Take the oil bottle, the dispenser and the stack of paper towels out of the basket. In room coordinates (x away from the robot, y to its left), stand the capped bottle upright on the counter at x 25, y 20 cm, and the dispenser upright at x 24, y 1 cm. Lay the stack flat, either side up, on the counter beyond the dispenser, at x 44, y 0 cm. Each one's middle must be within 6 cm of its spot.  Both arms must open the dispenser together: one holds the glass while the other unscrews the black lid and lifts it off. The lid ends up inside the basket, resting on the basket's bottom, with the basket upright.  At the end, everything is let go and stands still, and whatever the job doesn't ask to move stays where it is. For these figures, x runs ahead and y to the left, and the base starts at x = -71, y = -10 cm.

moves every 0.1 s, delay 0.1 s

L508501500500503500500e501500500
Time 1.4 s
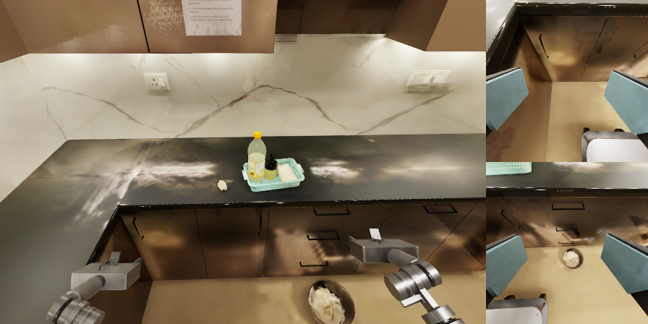C537 R601676366503568573600497499083e604638251 L400689354500568574600500500082e396640237 E500537

L529504500501509499500e502500499
L557508498503517497500e503501497
L580510492505524496500e505501496
L595508484508527495500e507501495
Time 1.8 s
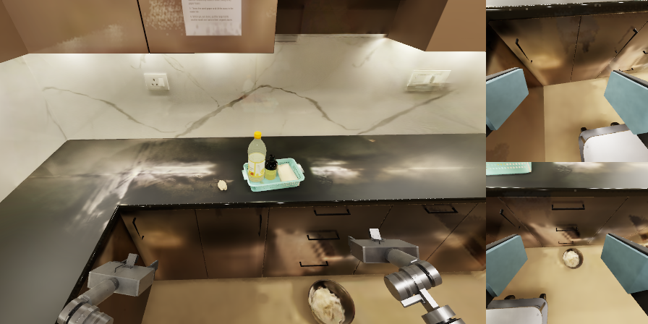C537 R601676366503568573600497499083e604638251 L419691354517564575598499479082e397641237 E500537

L602503475510527493500e508501494
L602498466511526492500e509501494
L595492461512524491500e509501494
L584487459512520491500e509501494
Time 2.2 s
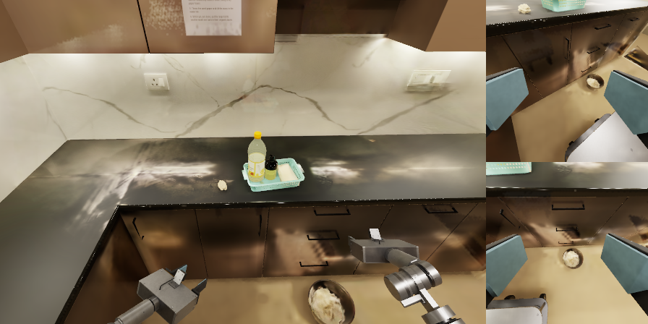C537 R601676366503568573600497499083e604638251 L464691341554547570580496441082e401641234 E500537

L569484461512515492500e509501494
L554486465510511493500e507500494
L537489474507507495500e506500496
L520493485504503497500e504500497
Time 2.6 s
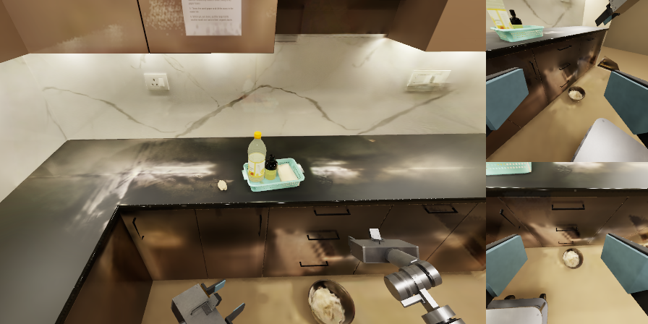C537 R601676366503568573600497499083e604638251 L493684325573528563565500424082e404642232 E500537

L506498495e501500498
hold
hold
hold
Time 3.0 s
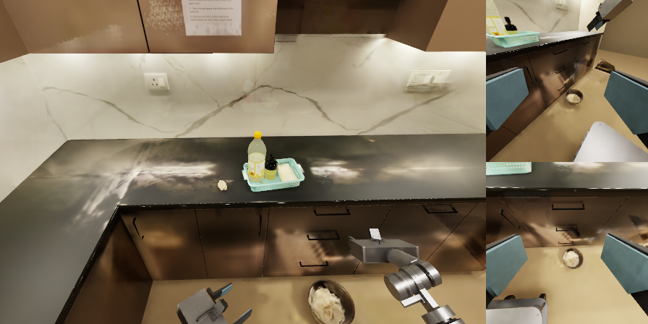C537 R601676366503568573600497499083e604638251 L496683323574526562564501423082e405642231 E500537

hold
R498497499500500499500e500500500
R493489498501500496500e500500500
R487479496503501493500e501499499
R481468493505501491500e501499499
R475458489508502491500e501499499
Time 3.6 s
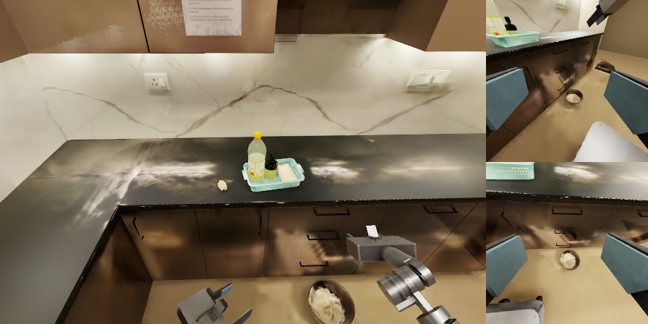C537 R597668365509565576599489498083e604637251 L496683323574526562564500423082e405641231 E500537

R470450485511504492500e501499498
R467444479515505495500e499499498
R465441474518504499500e499500496
R468444469518504503500e499500496
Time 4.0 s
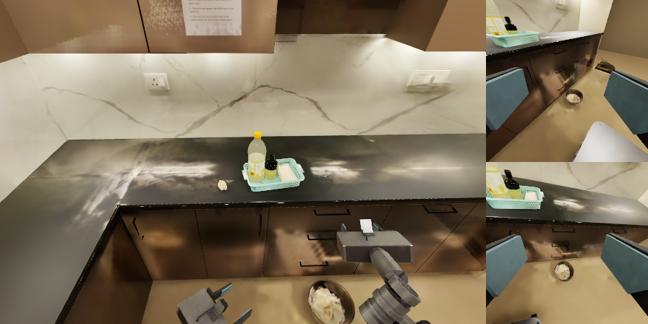C537 R584645357521547586597481487083e604637250 L496683323574526562564500423082e405642231 E500537

R472451467516504507500e498500497
R479460468514503509500e498500497
R486470475511502508500e500500497
R492484485506501505500e499500499
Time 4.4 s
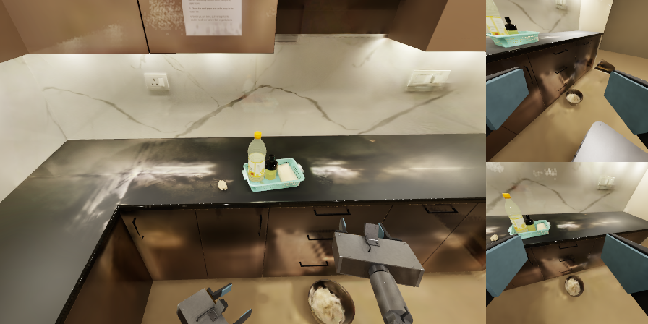C537 R574625344523528593597496478083e604637248 L496683323574526562564500423082e405642231 E500537

R497495495e500500499
hold
hold
hold
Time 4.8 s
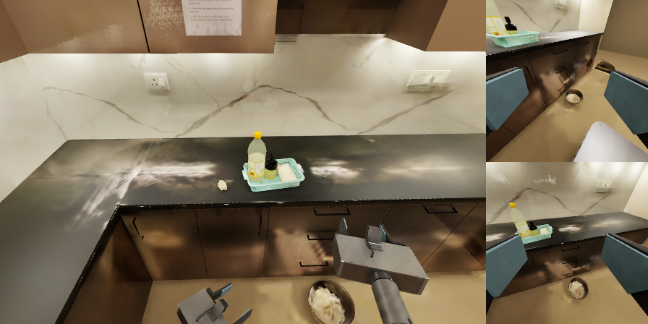C537 R573622341522526594597499477083e604637248 L496683323574526562564500423082e405642231 E500537

hold
B505502501
B509504501
B514506501
B516508500
B517509500
B517509500
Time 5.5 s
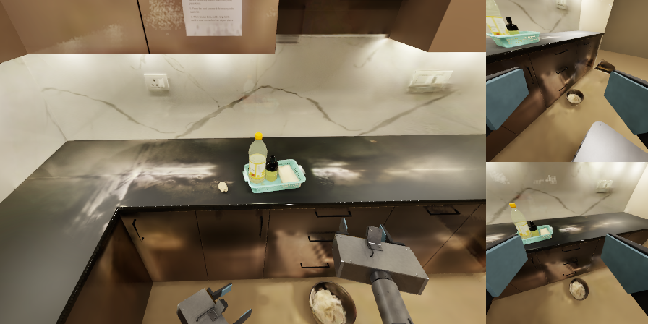C538 R574627341523526594597499477083e604642248 L497688324575526562564500423082e406647233 E500537

B517508500
B518508501
B518508501
B518509500
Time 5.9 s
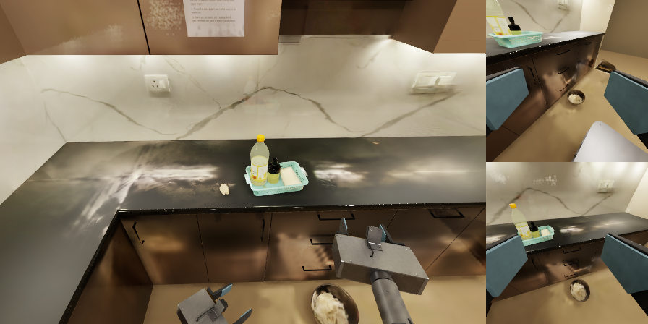C537 R579620343523526594597499476083e609635250 L502682325575526561563500423082e410640234 E500537

B517509500
B517509500
B517508501
B517508501
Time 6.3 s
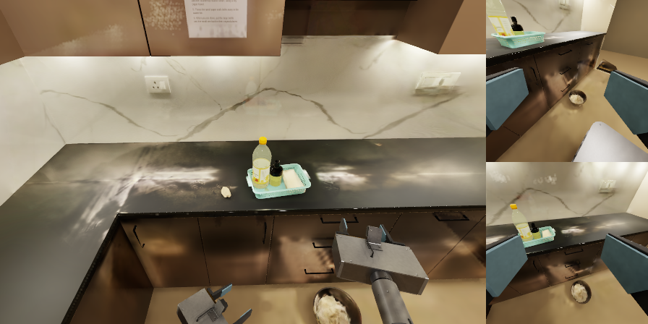C538 R574620342522526594597499477083e605635249 L497681323574526562564500423082e406639232 E500537

B517508500
B517509500
B517509500
B518509500
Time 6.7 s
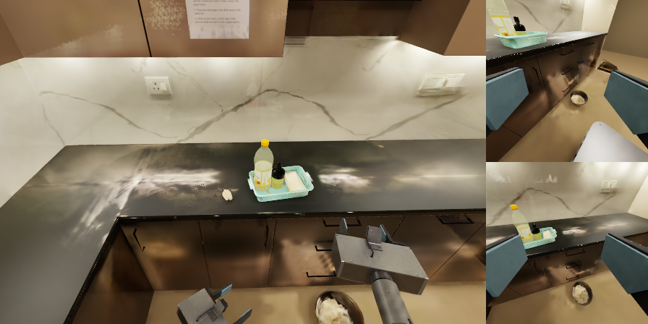C537 R571625343522526594597499477083e602640250 L495686325574526562564500423082e404644234 E500537

B518508500
B518508501
B517508501
B517509500
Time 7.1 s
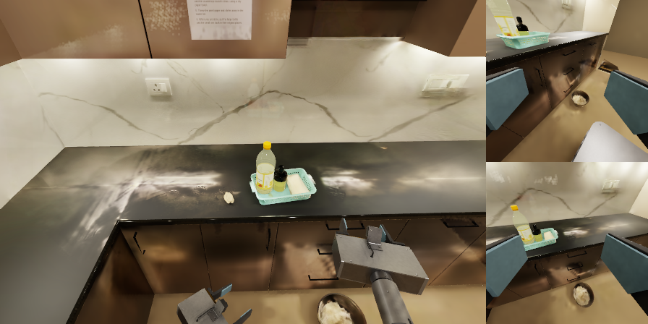C538 R576623342522526594597499477083e607638249 L500684324574526562564500423082e409642232 E500537

B517509500
B517509500
B517508501
B517508501
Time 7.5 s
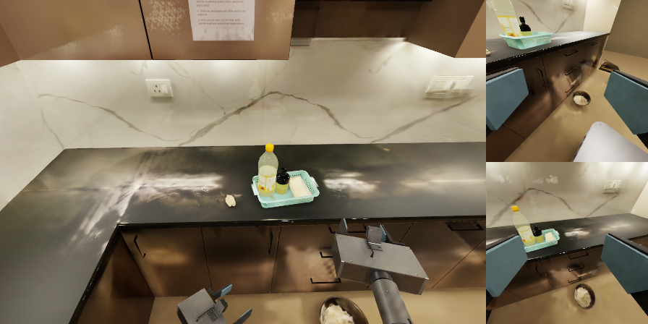C538 R573623342522526594597499478083e605638249 L497684323574526562564500424082e406642231 E500537

B517508500
B518509500
B518509501
B518509501
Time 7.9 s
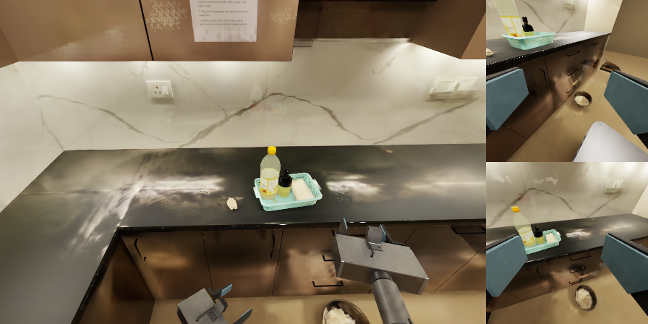C536 R578618345523526594597499476083e608633252 L501679327575526561563500423082e409637237 E500537

B518508500
B517508500
B517508500
B517509501
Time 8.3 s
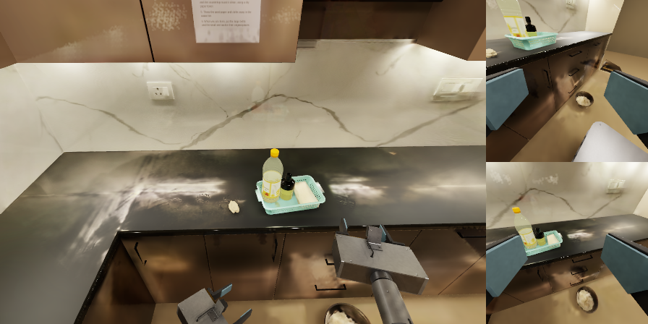C537 R573623337523526594597499477083e603638243 L496684318574526562564500423082e405643227 E500537

B517509501
B517509500
B517508500
B517508501
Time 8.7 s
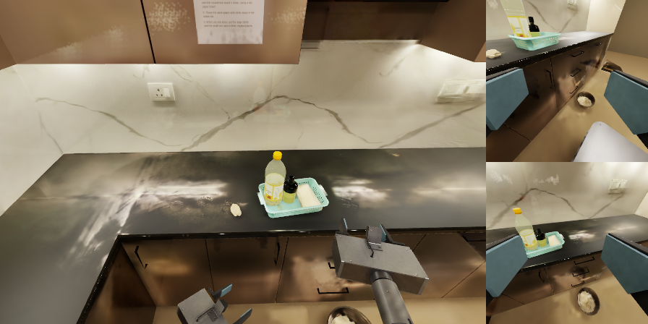C537 R571622341522526594597499477083e602637248 L494683322574526562564500423082e403642231 E500537

B517508501
B518509500
B518509500
B518509501
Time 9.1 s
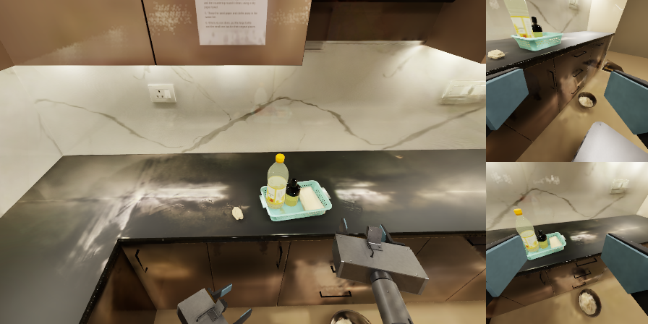C537 R574618346522526594597499477083e606633253 L498679328574526562564500423082e407637236 E500537

B517508501
B517508500
B517508500
B517509500
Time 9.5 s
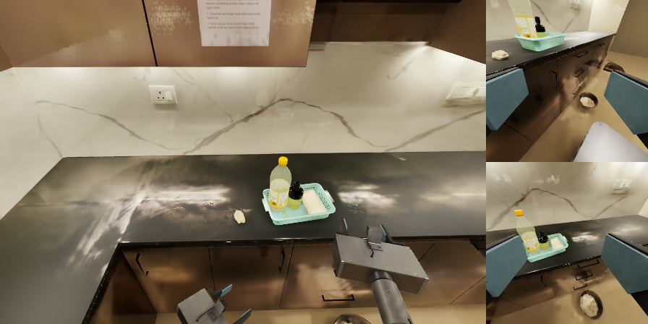C537 R575621343521526594598499478083e606636250 L498683324574526563565500424082e408641232 E500537

B518509500
B518509501
B518508501
B517508500
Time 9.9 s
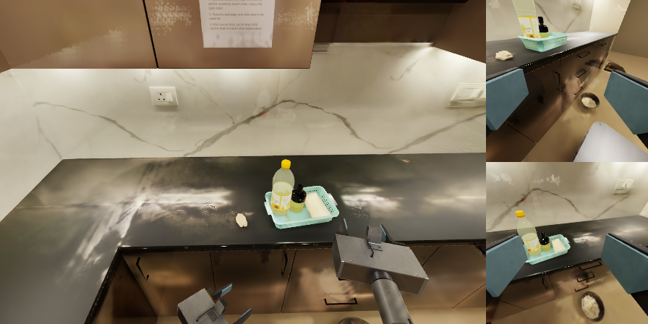C537 R576619343522526594597499477083e607634250 L499680324574526562564500423082e408639232 E500537

B517508500
B517509501
B517509501
B517509500
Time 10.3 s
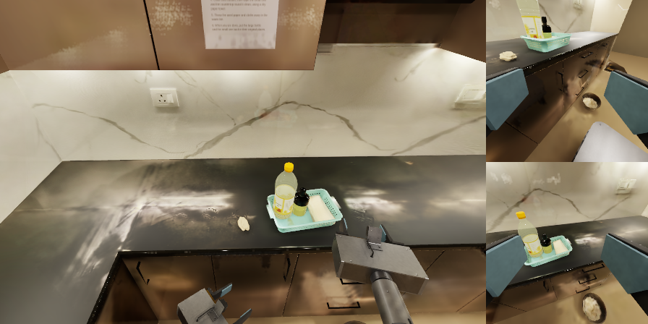C537 R575616340523526594597499477083e605631247 L498678322574526562564500423082e407636231 E500537

B517508500
B517508501
B518508501
B518509500
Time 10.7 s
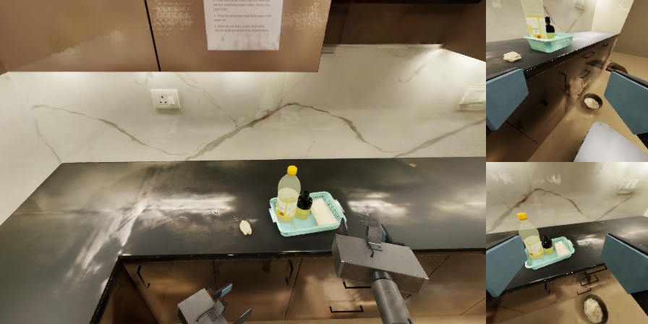C538 R572623342521526594598499478083e604638250 L496684323574526563565500424082e406642231 E500537

B518509500
B517509501
B517508501
B517508500
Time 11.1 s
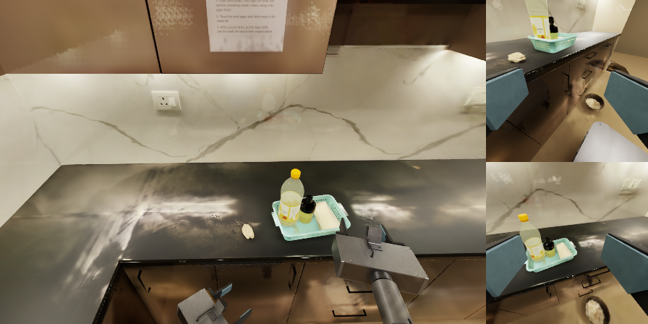C537 R575619343522526594597499477083e606634250 L499680324574526562564500423082e408639233 E500537

B517508500
B517509501
B518509501
B518509500
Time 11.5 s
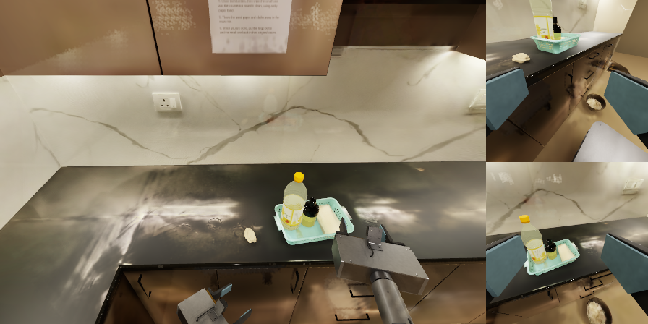C538 R569625339521526594598499478083e601639246 L493686320574526563565500424082e403644227 E500537

B518508500
B517508501
B517508501
B517509500
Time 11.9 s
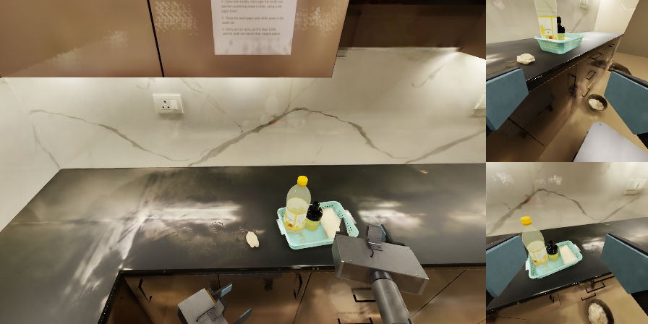C538 R577623342522526594597499477083e608638249 L500684323574526562564500423082e409642232 E500537

B517509500
B518509501
B518508501
B517508500
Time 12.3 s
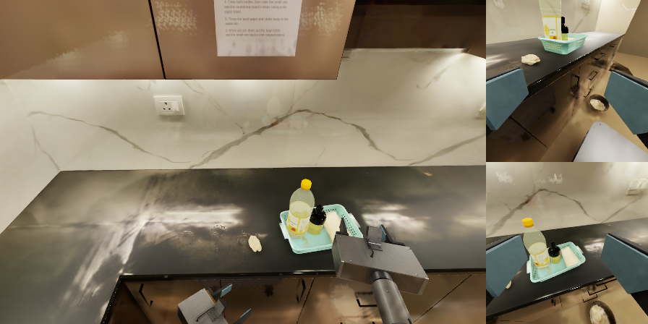C538 R573626342521526594598499478083e605641249 L497687323574526563565500424082e406645230 E500537

B517508500
B517509500
B517509500
B518509501
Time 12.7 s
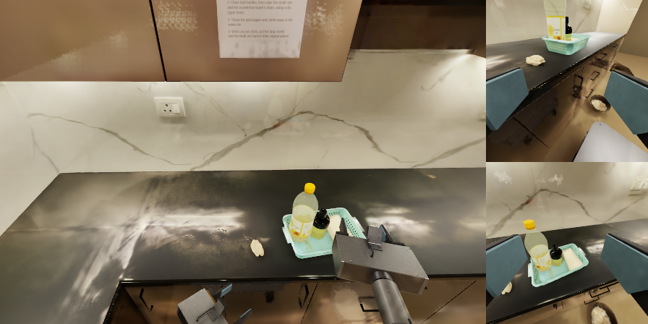C537 R575621345521526594598499478083e607636252 L498682325573526563565500424082e408641233 E500537

B518508501
B518508500
B517508500
B517509500
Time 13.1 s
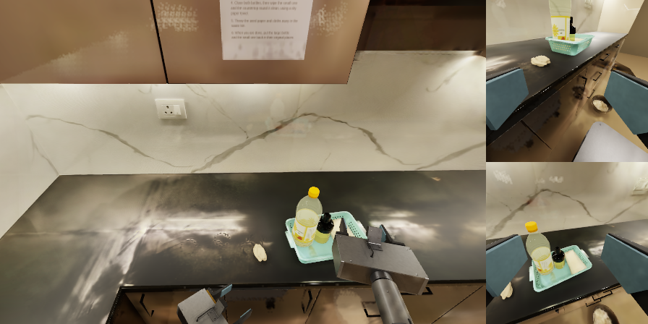C538 R573621341522526594597499477083e604635248 L497682323574526562564500423082e406640231 E500537

B517509501
B517509501
B517508501
B517508500
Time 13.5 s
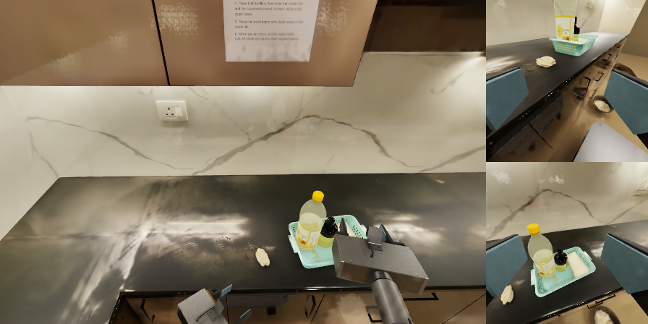C538 R574623342522526594597499477083e605638249 L497684323574526562564500423082e407642231 E500537

B517508500
B517508501
B518509501
B518509500
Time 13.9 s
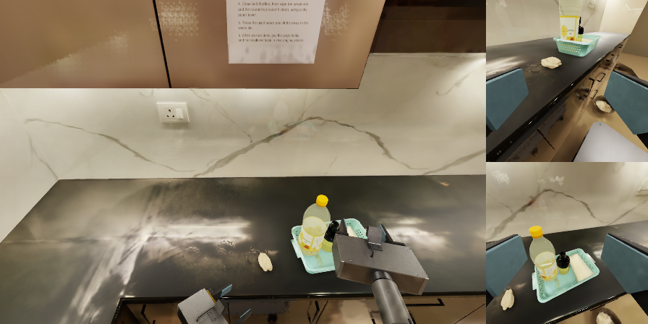C537 R575620342522526594597499478083e607635249 L499681323574526563565500424082e408639231 E500537

B518509500
B518509500
B517508501
B517508501
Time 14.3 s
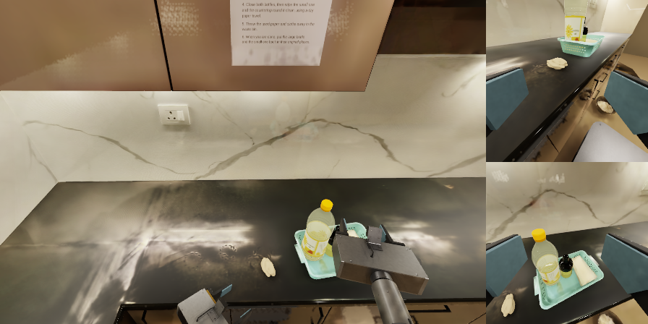C537 R579617343522526594597499477083e610632250 L503678324574526562564500423082e412636233 E500537

B517508500
B517509500
B517509501
B517509501
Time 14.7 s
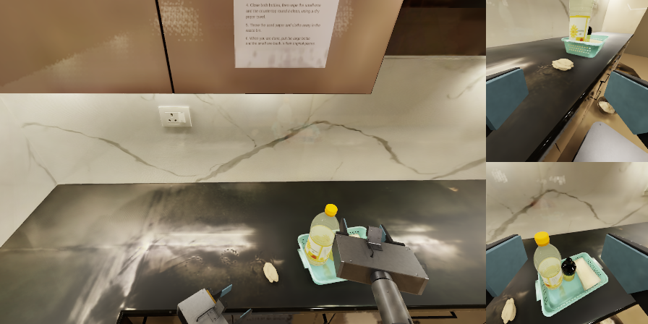C537 R574622341523526594597499477083e605637248 L498683323575526562564500423082e406641232 E500537

B517508501
B518508500
B518508500
B518509500
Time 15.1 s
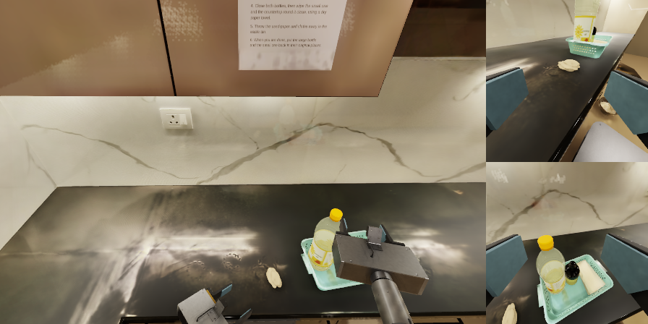C537 R573621342522526594597499477083e604636249 L497682324574526562564500423082e406640232 E500537

B517509501
B517509501
B517508500
B517508500
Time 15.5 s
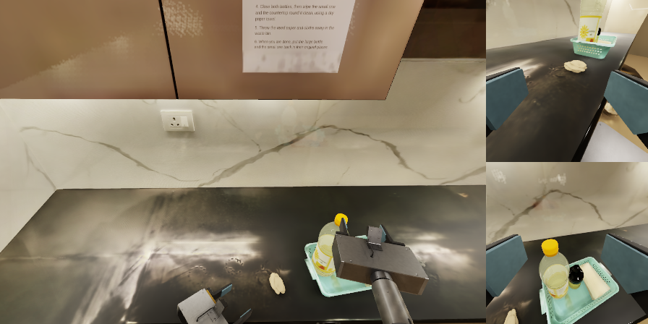C538 R572623341523526594597499477083e602638248 L495684323574526562564500423082e404642231 E500537

B518508500
B518509500
B518509501
B513507500
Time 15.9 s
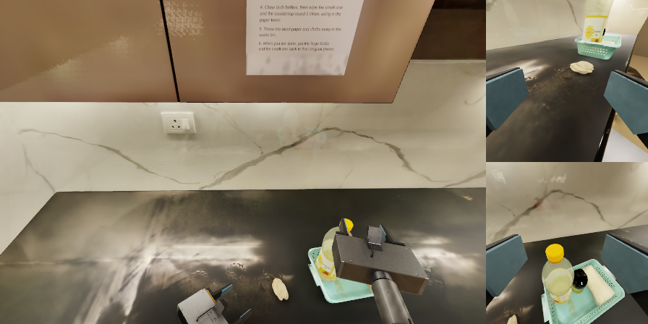C537 R573621342523526594597499477083e603636249 L496682324575526562564500423082e404640233 E500537

B508504500
hold
hold
hold
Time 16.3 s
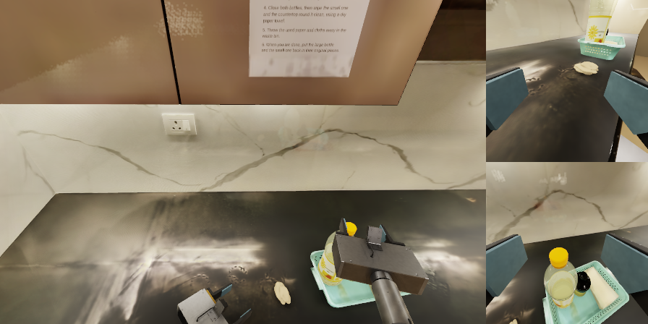C538 R573623340522526594597499477083e604638247 L497685321574526562564500423082e406643230 E500537

hold
R499504503
R497508507
R497509508500500500494
R498509508500500500494
R499509508500500500492
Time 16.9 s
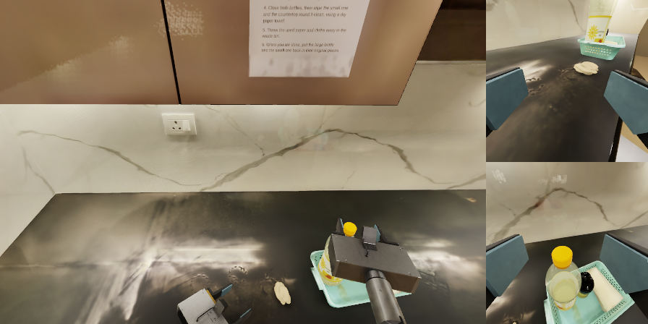C538 R572626342522525594597500477079e605638247 L497685321574526562564500423082e406643230 E500537

R499509508500500499493
R500510508500500499488
R501510508500500500490
R502510508500500500487
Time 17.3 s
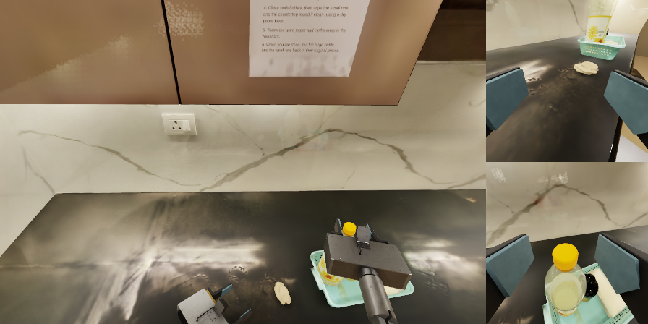C538 R572631345522525594597499477067e606638248 L497685321574526562564500423082e406643230 E500537

R502510508500500500489
R502508507500501500489
R502507506500501500491
R501504503500500500460
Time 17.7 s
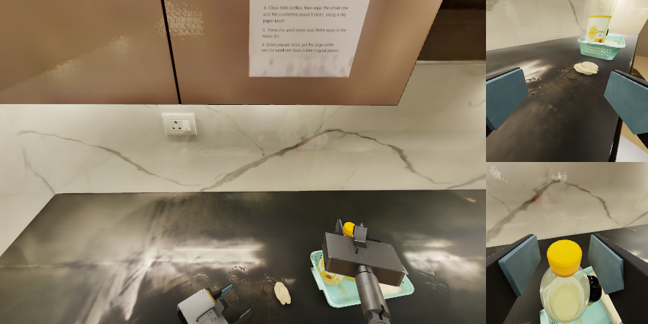C538 R572635349523525594597499477052e607637249 L497685321574526562564500423082e406643230 E500537

R500500500500500500460
R500500500500500500466
R500500500500500500470
R500500500500500500470
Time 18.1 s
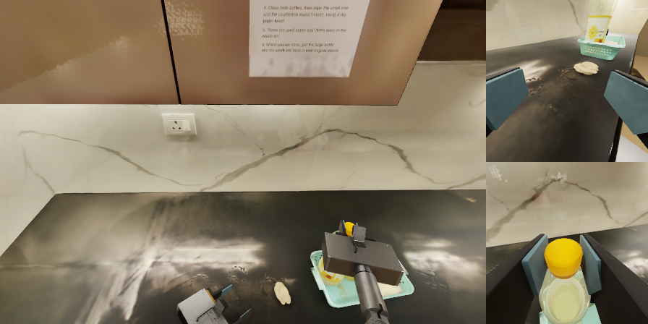C538 R572635349523525594597499477032e607637249 L497685321574526562564500423082e406643230 E500537

R500500500500500500470
R500494500
R500488500
R500487500
R499486500
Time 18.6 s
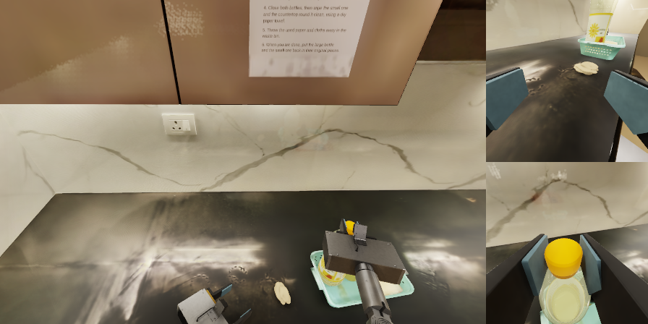C538 R573633349522526594597499477032e606637250 L497685321574526562564500423082e406643230 E500537

R499486501
R500486501
R500486500
R500486500
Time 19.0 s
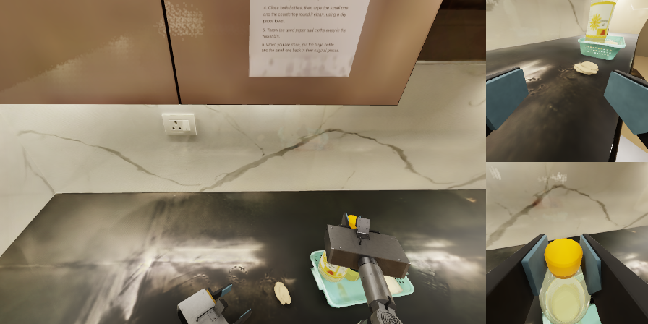C538 R573627349522526594597499477032e604637253 L497685321574526562564500423082e406643230 E500537

R500486500
R499486500
R499486500
R499486501
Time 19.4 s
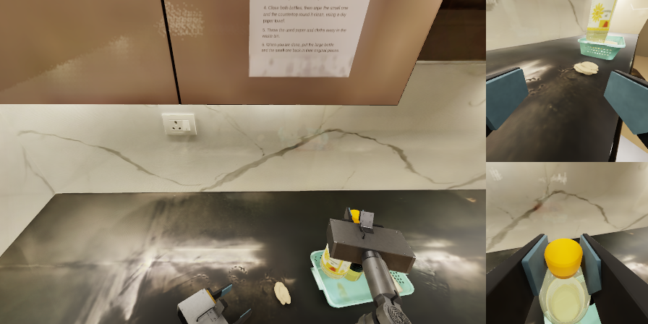C538 R573622349523526594597499477032e602637255 L497685321574526562564500423082e406643230 E500537

R500485501
R500491500
R499498500e496501497
Re497502496
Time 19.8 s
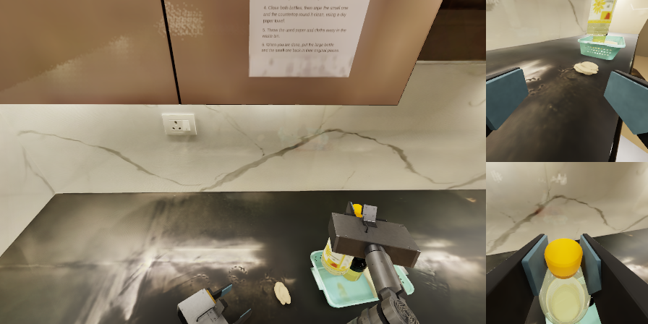C538 R573617349523526594597499477032e600636257 L497685321574526562564500423082e406643230 E500537

hold
hold
hold
R485499505501496500490e498499504
R444498515503486501490e491495516
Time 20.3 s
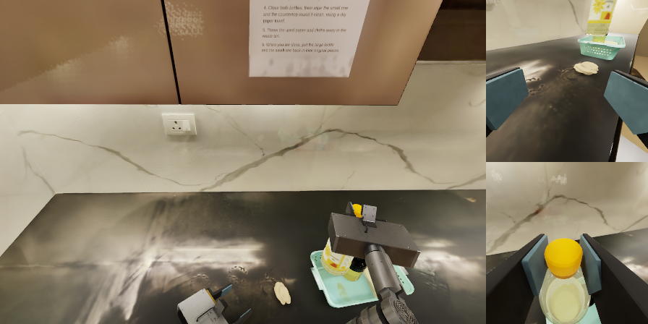C538 R572617349523526594597500477032e600637257 L497685321574526562564500423082e406643230 E500537

R397498520504476502490e481489530
R363501516504468503490e472483540
R349507504504465502490e469476544
R356515491502466499490e466471544
